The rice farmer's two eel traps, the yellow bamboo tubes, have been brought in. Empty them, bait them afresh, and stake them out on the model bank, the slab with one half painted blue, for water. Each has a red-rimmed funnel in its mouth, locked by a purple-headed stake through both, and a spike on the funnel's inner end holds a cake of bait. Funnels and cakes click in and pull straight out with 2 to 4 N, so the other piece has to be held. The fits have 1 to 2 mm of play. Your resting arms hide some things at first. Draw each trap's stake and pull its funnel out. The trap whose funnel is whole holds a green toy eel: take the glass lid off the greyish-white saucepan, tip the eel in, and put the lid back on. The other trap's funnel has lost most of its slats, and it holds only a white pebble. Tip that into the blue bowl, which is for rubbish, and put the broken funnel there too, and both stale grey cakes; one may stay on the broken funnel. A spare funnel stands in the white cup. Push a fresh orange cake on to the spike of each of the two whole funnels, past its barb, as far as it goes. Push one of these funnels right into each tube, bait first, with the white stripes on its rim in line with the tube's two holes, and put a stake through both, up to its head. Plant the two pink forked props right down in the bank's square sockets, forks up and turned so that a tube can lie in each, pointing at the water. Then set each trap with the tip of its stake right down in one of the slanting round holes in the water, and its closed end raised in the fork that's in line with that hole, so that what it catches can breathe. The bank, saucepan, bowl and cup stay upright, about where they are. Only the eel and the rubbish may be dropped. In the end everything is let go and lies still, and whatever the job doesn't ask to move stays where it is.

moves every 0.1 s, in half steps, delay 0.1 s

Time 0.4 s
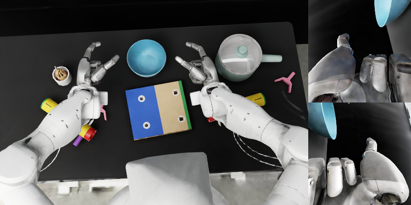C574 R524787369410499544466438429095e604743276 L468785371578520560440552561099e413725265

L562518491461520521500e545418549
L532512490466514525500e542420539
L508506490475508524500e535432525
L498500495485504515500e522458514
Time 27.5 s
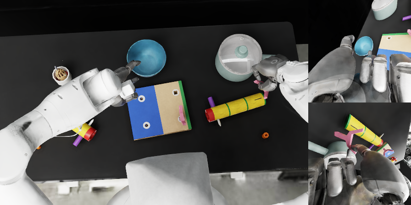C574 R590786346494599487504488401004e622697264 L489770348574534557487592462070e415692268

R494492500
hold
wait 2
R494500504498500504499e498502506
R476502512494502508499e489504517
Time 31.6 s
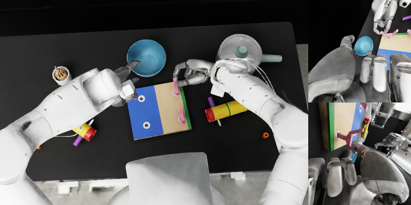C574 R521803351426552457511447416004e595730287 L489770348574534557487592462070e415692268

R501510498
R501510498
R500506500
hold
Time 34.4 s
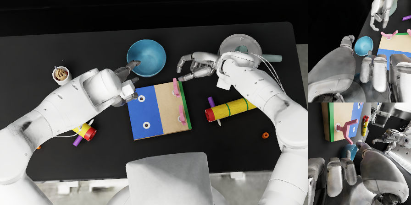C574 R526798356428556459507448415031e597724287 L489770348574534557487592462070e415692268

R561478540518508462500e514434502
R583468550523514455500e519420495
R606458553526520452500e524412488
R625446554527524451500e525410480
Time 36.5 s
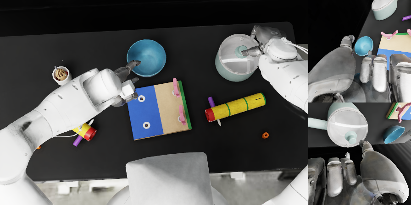C574 R584778374483598510446499416053e606691279 L489770348574534557487592462070e415692268

R492528503
R495518502
R496518500
R495524502
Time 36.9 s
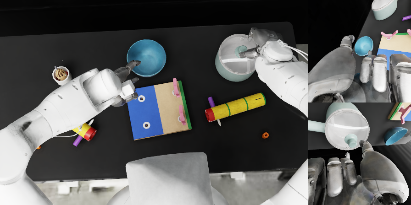C574 R583782375483598510446499416053e604693281 L489770348574534557487592462070e415692268

R495530502
R494528504
R495528502
R496516500500498500463
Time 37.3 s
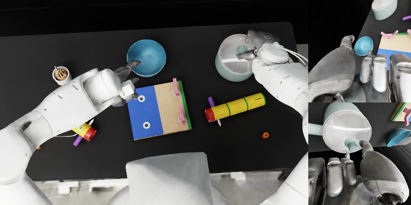C574 R582788375483598510446499416053e603696282 L489770348574534557487592462070e415692268

R498506499500498500463
R499500502500500500486
R500500500500500500494
R500500500500500500494
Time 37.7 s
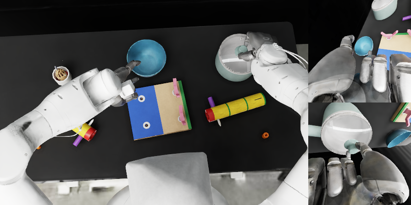C574 R582789375483598510446499416027e603697283 L489770348574534557487592462070e415692268

R500500500500500500494
R500488500500500500504
R500476500
R501470503
R502470501
R502474501
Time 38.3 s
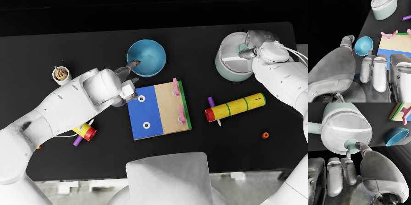C574 R582784375482598510447499416027e604694282 L489770348574534557487592462070e415692268

R502476501
R500474500
R500470500
R500470500
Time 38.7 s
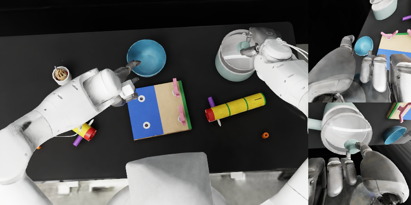C574 R582778375482598510447499416027e604691280 L489770348574534557487592462070e415692268

R501474503
R501486503
hold
hold
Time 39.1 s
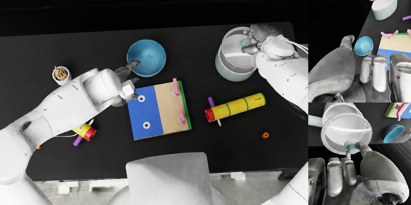C574 R582775376483598510447499415027e605690279 L489770348574534557487592462070e415692268

hold
R526510495e513508495
R586540481e544530477
R650576456502502501500e572554456
R681598428e584566439
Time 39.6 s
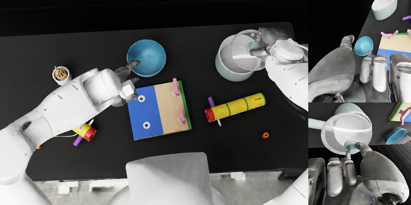C574 R599783371483598511447500415027e612695274 L489770348574534557487592462070e415692268

R664596412498502499500e572560435
R607568430e545540454
R542532466e517516481
R506504496
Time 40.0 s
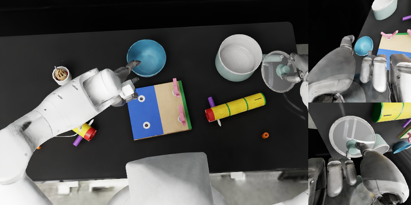C574 R622797358483598510446499416027e623704265 L489770348574534557487592462070e415692268

hold
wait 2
R500512500494500489500
R500524500489500480500
R498522499490498483500
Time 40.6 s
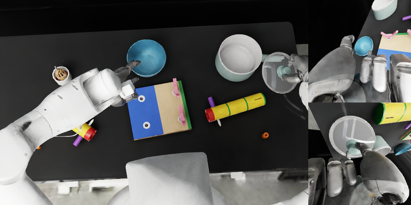C574 R622798359488599508446500416027e622704267 L489770348574534557487592462070e415692268

R498526495491498481500
R498530495488500478500
R497526497490500483500
R498526495491500481500
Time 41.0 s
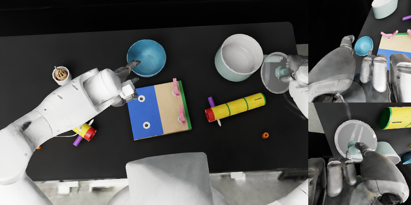C574 R622802359504600501446503416027e617703272 L489770348574534557487592462070e415692268

R499532491488500478500
R500500500500500500500
R500500500500500500500
R501508503497502492500
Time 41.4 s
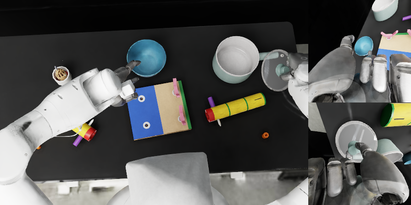C574 R623801360504600502445504416027e617702273 L489770348574534557487592462070e415692268

hold
hold
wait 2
R502488496
R500476494
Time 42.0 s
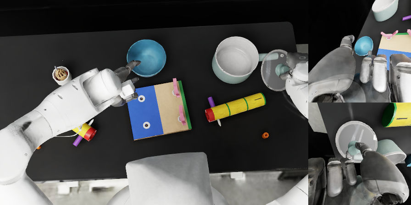C574 R622801360507600501445504417027e616702273 L489770348574534557487592462070e415692268

R501470498
R503480499
R503480499
R502474496
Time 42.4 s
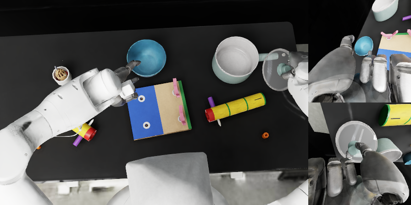C574 R623796359507600501445504417027e617699271 L489770348574534557487592462070e415692268

R501468498
R501480498
R503490493495498491500
R506496485488494482500
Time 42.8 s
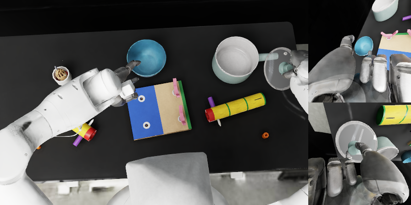C574 R623793358508600500445504417027e618697269 L489770348574534557487592462070e415692268

R506496485487494479500
R507496483486494481500
R504496491492496488500
R503496493494498489500
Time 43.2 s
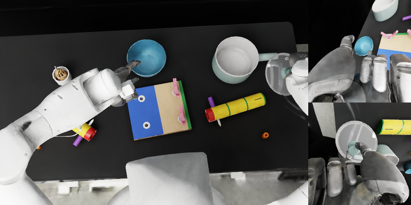C574 R624792355521597491449503414027e615694271 L489770348574534557487592462070e415692268

R505498489491496485500
R504496491490496487500
R503502493493498491500e479488515
R502506494495498491500e480490516
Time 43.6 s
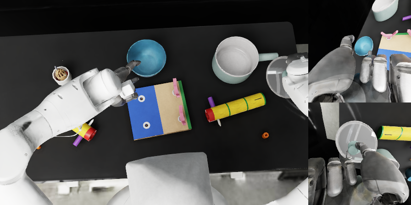C574 R625792353529595485451501413027e613692273 L489770348574534557487592462070e415692268

R502506496495496491500
R502506494494498493500
R502506496496498494500
R502506496498498495500
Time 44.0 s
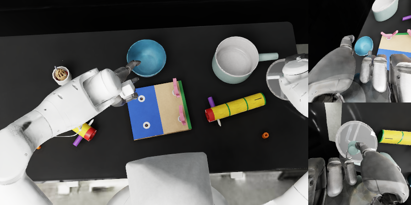C574 R625793351535592482452500412027e610691276 L489770348574534557487592462070e415692268

R503504497
R503504499498500495500e485494511
R503504499496498494500e479494515
R501504498496498494500
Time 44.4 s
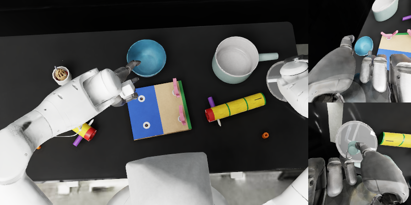C574 R625794351537591480453500412027e608691277 L489770348574534557487592462070e415692268

R502504496498498495500
R502504496498498495500
R502504496496498494500
R502506496496500494500
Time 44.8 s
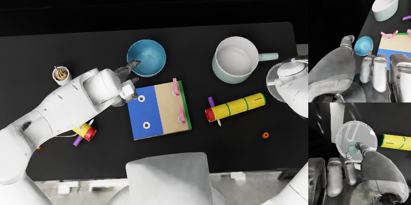C574 R625795350541588478454499411027e605690279 L489770348574534557487592462070e415692268

R503506497496500494500
R503504497e483494510
Re486492507
hold
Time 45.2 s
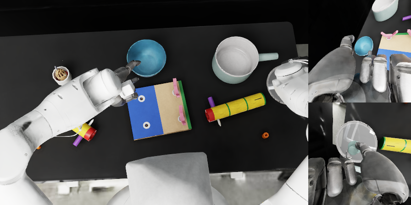C574 R626796349544587476454499411027e603691280 L489770348574534557487592462070e415692268

hold
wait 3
R499510502
R500522500
R499530497
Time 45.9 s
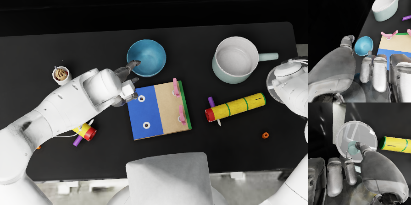C574 R626798349544587476454499411027e603692281 L489770348574534557487592462070e415692268

R498530499
R500530500
R501530498
R499530497501500503500e486516514
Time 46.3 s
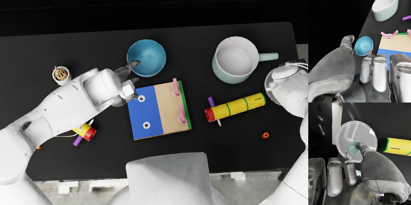C574 R626804349544587476454499411027e601696283 L489770348574534557487592462070e415692268

R498516499e484506513
R500506500
R500506500
R500510500
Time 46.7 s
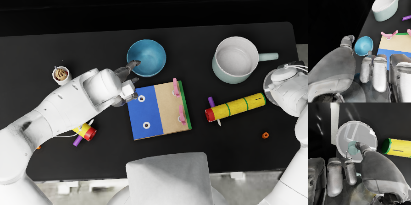C574 R626807349543587477454499411027e600697285 L489770348574534557487592462070e415692268

R500508500
R498504499500500500533
R498502499500500500533e491500505
R500502500500500500519
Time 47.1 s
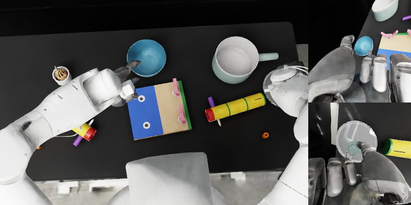C574 R626808349543587477454499411051e599698285 L489770348574534557487592462070e415692268

hold
hold
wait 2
R497488501
R493478501
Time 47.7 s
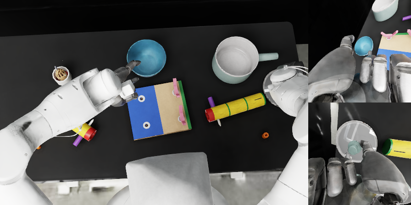C574 R626808349543587477454499411053e599697285 L489770348574534557487592462070e415692268

R492472503
R494472504
R493470506
R497482503
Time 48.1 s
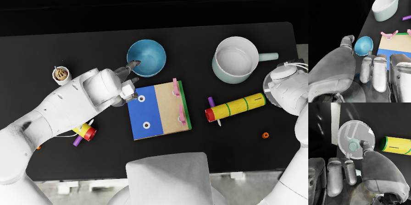C574 R624802350543587477455499411053e598693285 L489770348574534557487592462070e415692268

R497482503500502500511e484484502
R495476502500502500511e481478503
R492470508500498500506
R496480505
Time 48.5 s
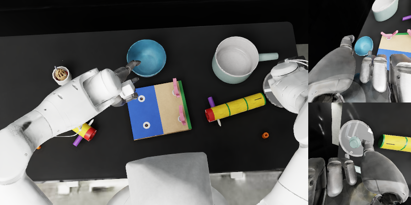C574 R623797350543587477454499411064e596690284 L489770348574534557487592462070e415692268

R497492501
hold
hold
hold
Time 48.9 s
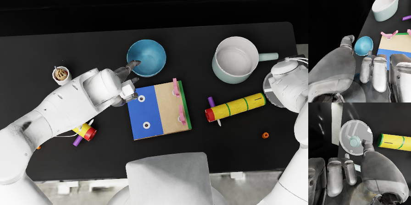C574 R623796350543587476454499411064e597688283 L489770348574534557487592462070e415692268

hold
R494502500501496503500e503498497
R473510493504482512500e515494489
R443518481503464525500e529488477
R413520469503450536500e538488470
R389516454504440543500e543488464
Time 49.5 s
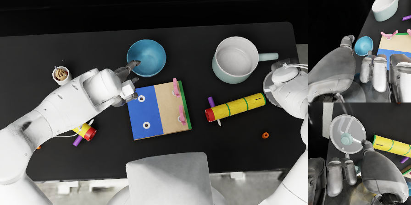C574 R611800347532594488479495402064e601686280 L489770348574534557487592462070e415692268

R374504439503436545500e544490462
R375494431504440543500e539492464
R396488437503450534500e531496472
R435488458502468520500e518498482
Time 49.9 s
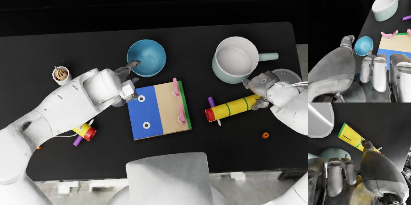C574 R586800334506600499524497403064e608685274 L489770348574534557487592462070e415692268

R476494484501488509500e508498492
R497498497
hold
hold
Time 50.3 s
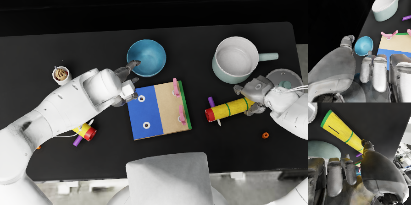C574 R582799333502600499529499404064e610685272 L489770348574534557487592462070e415692268

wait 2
R500512500500500500506
R500524500500500500506
R498530499
R498530499
R500524500
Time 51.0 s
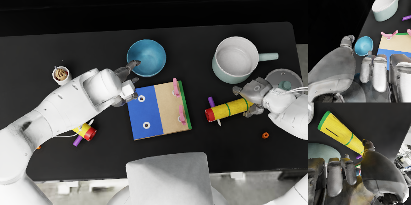C574 R582804332502600499529499404069e610688274 L489770348574534557487592462070e415692268

R500524500
R500526500
R498526499
R498524499
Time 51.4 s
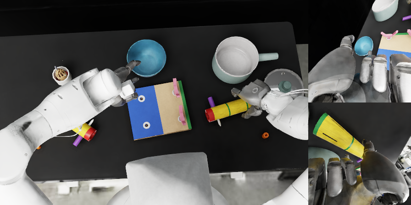C574 R582810332502600499529499404069e609692277 L489770348574534557487592462070e415692268

R500524500
R500516500
R500506500500500500466
R499500502502500501466
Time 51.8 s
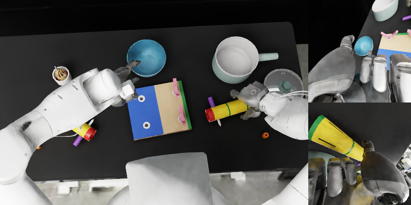C574 R582813332502600499529499404060e608695278 L489770348574534557487592462070e415692268

R499500502502500501487
hold
hold
hold
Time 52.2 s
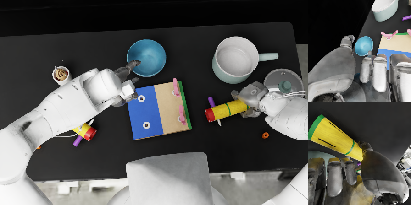C574 R582813332502600500529499404045e609694278 L489770348574534557487592462070e415692268

R500488500500500500506
R500476500
R499470502
R500470500
R500470500
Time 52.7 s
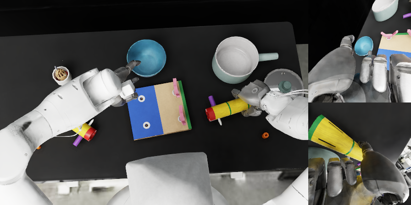C574 R582807332502600500529499404045e609691276 L489770348574534557487592462070e415692268

R500470500
R499480502
R499492502
hold
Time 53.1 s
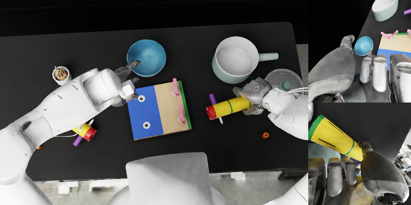C574 R582803333502600500529499404045e610688274 L489770348574534557487592462070e415692268

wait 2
R477494503501498507500e499502502
R414476514503488525500e499512508
R347450525507478546500e496524514
R316424526510474558500e498530516
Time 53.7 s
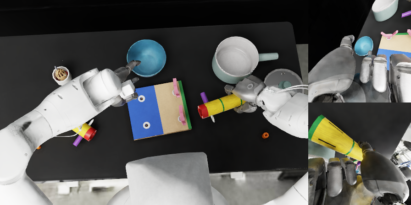C574 R569800335488599501535505406045e609690275 L489770348574534557487592462070e415692268

R322408517512472559500e498532516
R357410510514476549500e497526512
R415438506510486532500e499518508
R469476502504496512500e499508502
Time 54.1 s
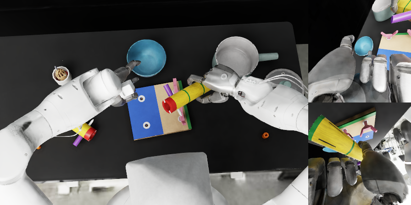C574 R536782339451587504545529415045e609695278 L489770348574534557487592462070e415692268

R496496500
hold
hold
hold
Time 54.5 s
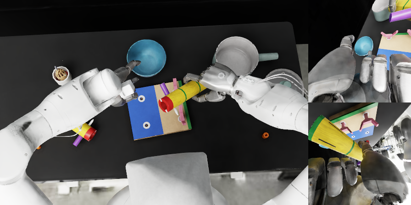C574 R534781339449586504545531416045e609696278 L489770348574534557487592462070e415692268

L504498500504506502500e502496501
L514490497516518504500e506488500
L527482492529534508500e511476500
L536480480537548511500e517468501
